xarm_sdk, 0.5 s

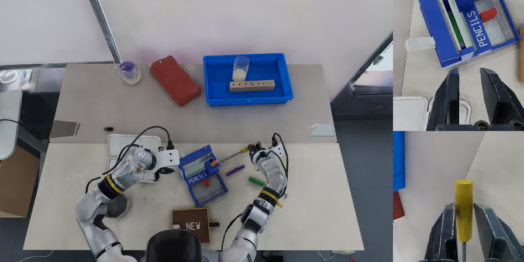R 404 -277 47, 69 14 -71, -66 -28 -70, 16. L 313 15 157, 8 -55 -83, -100 -4 -7, 19. Camera 36 -45 1039, 42 -3 -91, -7 -100 0
right.set_servo_cartesian([403.6, -277.4, 47.0, -135.2, -5.5, -72.6])
right.set_gripper_position(163)
left.set_servo_cartesian([313.0, 14.7, 157.4, -175.2, -33.7, -90.4])
left.set_gripper_position(198)

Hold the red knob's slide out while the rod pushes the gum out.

right.set_servo_cartesian([403.6, -277.4, 47.0, -135.2, -5.6, -72.7])
right.set_gripper_position(0)
left.set_servo_cartesian([290.9, -43.7, 164.1, -177.0, -36.9, -88.5])
left.set_gripper_position(192)
